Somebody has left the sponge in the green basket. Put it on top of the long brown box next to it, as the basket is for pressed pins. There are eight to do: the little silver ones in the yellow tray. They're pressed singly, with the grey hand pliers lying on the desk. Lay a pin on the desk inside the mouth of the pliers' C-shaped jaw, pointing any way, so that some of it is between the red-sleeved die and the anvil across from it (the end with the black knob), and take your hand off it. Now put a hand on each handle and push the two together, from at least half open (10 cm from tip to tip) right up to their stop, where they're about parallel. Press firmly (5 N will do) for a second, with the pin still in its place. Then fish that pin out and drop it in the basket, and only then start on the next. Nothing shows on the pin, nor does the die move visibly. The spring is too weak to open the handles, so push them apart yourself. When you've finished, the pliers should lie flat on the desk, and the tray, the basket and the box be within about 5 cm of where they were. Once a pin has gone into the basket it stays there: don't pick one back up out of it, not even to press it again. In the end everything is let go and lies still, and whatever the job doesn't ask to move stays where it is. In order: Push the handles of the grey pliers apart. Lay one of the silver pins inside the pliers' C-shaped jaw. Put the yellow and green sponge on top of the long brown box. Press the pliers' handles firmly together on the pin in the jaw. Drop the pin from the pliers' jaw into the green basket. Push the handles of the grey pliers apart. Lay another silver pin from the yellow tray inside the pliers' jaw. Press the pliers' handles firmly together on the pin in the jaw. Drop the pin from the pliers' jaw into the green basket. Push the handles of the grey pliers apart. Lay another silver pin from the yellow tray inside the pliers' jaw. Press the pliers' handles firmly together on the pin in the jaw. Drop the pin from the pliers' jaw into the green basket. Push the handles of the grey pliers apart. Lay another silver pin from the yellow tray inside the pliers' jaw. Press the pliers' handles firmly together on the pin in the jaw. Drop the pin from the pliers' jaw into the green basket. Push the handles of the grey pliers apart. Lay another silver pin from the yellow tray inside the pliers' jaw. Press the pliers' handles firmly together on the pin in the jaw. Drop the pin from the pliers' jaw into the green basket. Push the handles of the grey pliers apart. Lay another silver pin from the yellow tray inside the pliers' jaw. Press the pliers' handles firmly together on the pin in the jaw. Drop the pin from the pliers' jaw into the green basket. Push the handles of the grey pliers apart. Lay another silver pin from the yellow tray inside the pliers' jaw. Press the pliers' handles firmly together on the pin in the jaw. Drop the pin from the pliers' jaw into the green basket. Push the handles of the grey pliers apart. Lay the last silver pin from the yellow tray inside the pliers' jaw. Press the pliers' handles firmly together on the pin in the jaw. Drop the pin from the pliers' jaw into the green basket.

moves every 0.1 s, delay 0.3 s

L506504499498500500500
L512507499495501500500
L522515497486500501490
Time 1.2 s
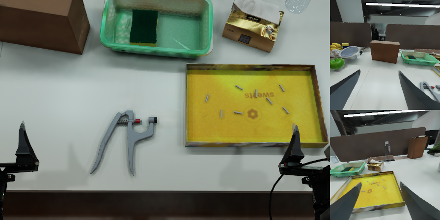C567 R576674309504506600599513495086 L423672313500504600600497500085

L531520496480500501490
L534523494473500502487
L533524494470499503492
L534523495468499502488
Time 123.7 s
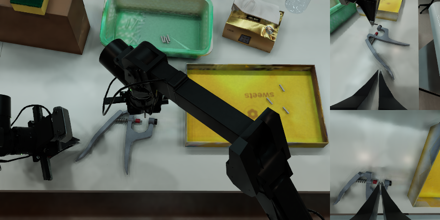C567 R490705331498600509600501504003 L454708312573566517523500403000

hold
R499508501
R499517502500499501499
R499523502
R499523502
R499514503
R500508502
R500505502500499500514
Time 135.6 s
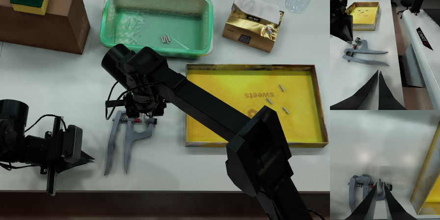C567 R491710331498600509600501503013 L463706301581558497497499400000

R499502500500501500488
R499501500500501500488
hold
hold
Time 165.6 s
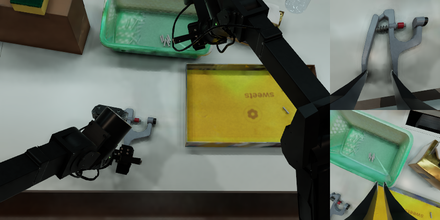C567 R525691368479591534595510531013 L471713305509597524597497476056

R559511460489489491505 L498501499499504500500
R559511459490490491500 L500492498499502500495
R559511458490490492500 L500484498499501500494
R556516461492492493500 L495480500502508497482
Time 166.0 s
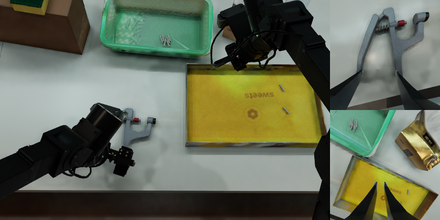C567 R546693354485597521591505542016 L468713306510597523595498467074

R553522463493493494500 L489482502505514494485
R535525475495495496500 L484489505510527489475
R520523487498497498500 L483494507515538484482
R506515495 L485497508519545481476
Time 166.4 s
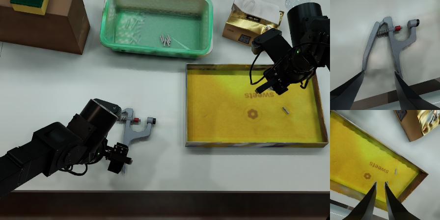C567 R567696340492599510586502550018 L467708307514596525593496463060

R503507497 L490497508521548480484
R501503498 L492499508521548480476
R501503496 L491501507521546480484
R501503496 L494501504517536484483
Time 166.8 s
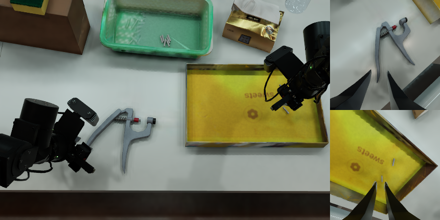C567 R574703335494599509585501553018 L458707310541586529570490430029

R501503496 L498499501513525488491
R501503496 L502498498507514493500
R500502497 L504497497503507495500
R500501498 L505496497501503496500
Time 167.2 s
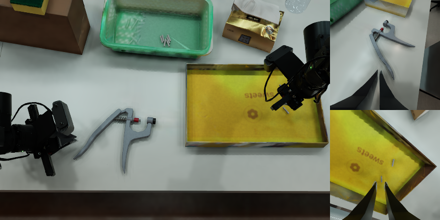C567 R575703336494599509585501553018 L452709314568571519530496405001

L505496498500502496500
L504496498500502496500
L504496497500501496500
L503497498
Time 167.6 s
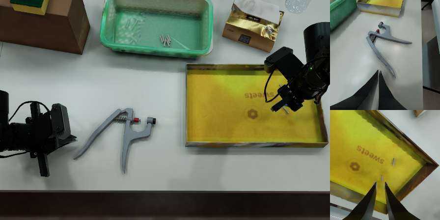C567 R575703335494599508585501553018 L452709314571568516522500403000

L502498499
hold
hold
hold
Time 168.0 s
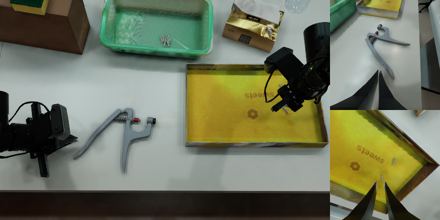C567 R575703335494600508585501553018 L453708314573566516521499402000

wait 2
R500509502500500500495
R499519503500499500495
R500524503
R500524503
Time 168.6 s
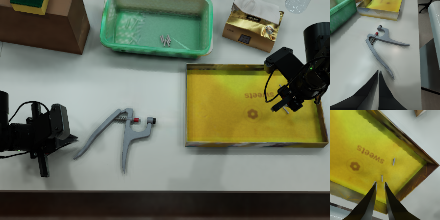C567 R575703335494600507585502553017 L453708314574566516521500402000

R500514503
R500506502
R500501501501500500487
R500501501501500500487
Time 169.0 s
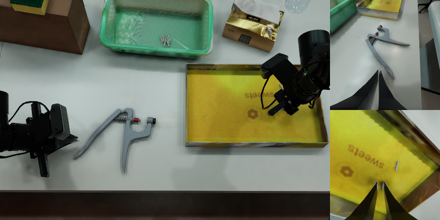C567 R575711335493600507584502554013 L453708314574566516521500402000

R501502501
R501502501
R501501501
R501501501
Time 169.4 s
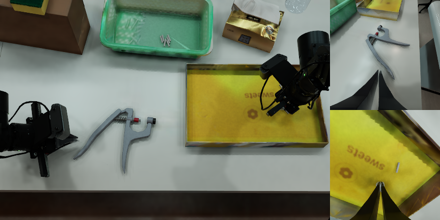C567 R574712335493600507584502554003 L453708314574566516521500402000

R501501501
hold
R501492501
R500483501500501499499
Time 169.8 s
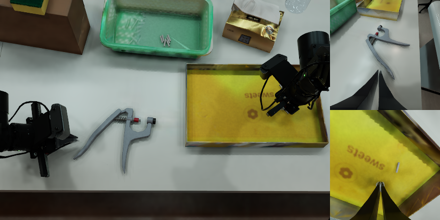C567 R574712335493599507584502554003 L453708314574566516521500402000

R493466500500505500499
R484452497499508501499
R459462494499511502499
R440480490498513502499
R429494488497515502499
R430496491498517502499
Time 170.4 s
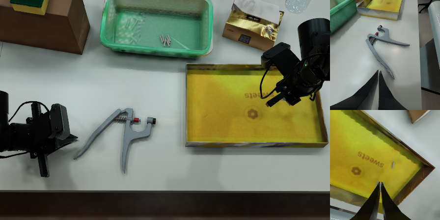C567 R571701337495599510587499549003 L453708314574566516521500402000

R432499493498518502499
R432500492498518502499
R432499492498518501499
R432499492498518501499
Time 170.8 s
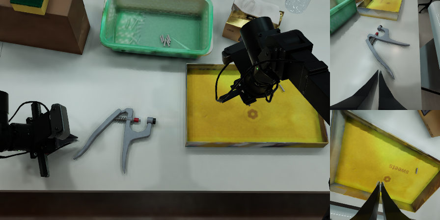C567 R545698335496599510593501536003 L453708314574566516521500402000

R432499492497517501499
R434500491497516500499
R437502491497513500499
R440505490498511500499
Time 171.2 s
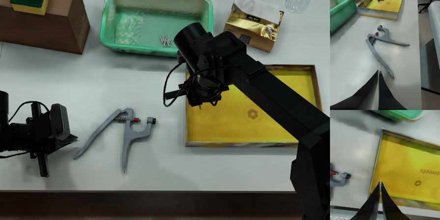C567 R518699334496599511598502518003 L453708314574566516521500402000

R460508492498508499499
R478511493498505498499
R495505496498503498499
R501499498
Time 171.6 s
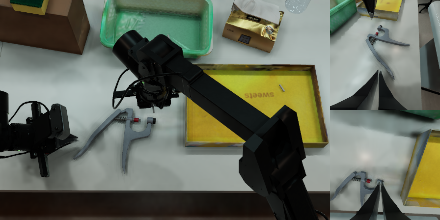C567 R493702333496599511600504505003 L453708314574566516521500402000

R503495498
R502495498
R502496498
R502496498
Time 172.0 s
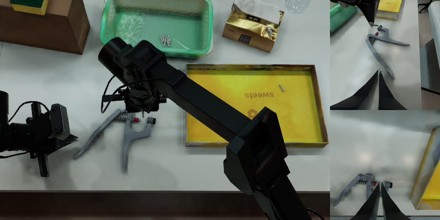C567 R489705332497599510600502502003 L453708314574566516521500402000

R502497498
R501498498
hold
hold
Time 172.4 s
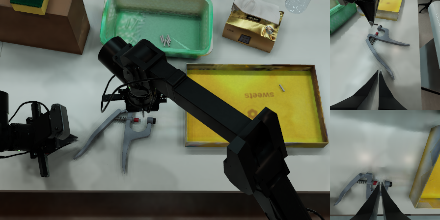C567 R489705332498600509600502502003 L453708314574566516521500402000

hold
R500508500
R499517499500499500499
R498521500
R497520501
R497512502
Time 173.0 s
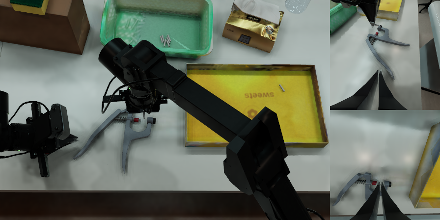C567 R490706331499600508600501501003 L453708314574566516521500402000

R498506501
R498502501501499501514
R499502500500499501507
hold
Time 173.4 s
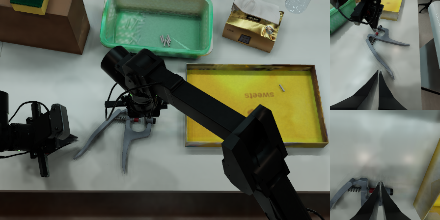C567 R490712331498600509600501501003 L453708314574566516521500402000

hold
hold
hold
hold
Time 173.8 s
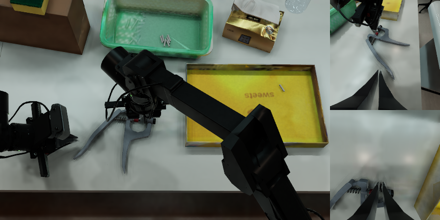C567 R490713331498600509600502502007 L453708314574566516521500402000

R500493502
R500487502
R500480502
R501478500
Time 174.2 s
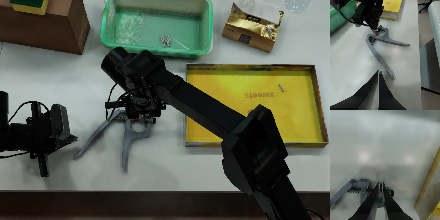C567 R489712331498600509600502502007 L453708314574566516521500402000

R501482491504492503505
R500487481508484506505
R494491478515473512508
R488493479520467517506
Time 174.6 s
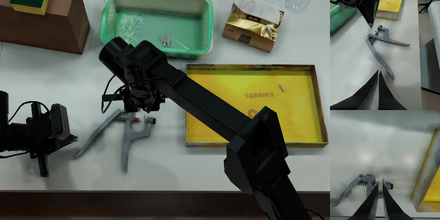C567 R489706332496599510600504503008 L453708314574566516521500402000

R487497481522463519508
R486498483523462520505
R486497483523462521507
R486497483523462521505
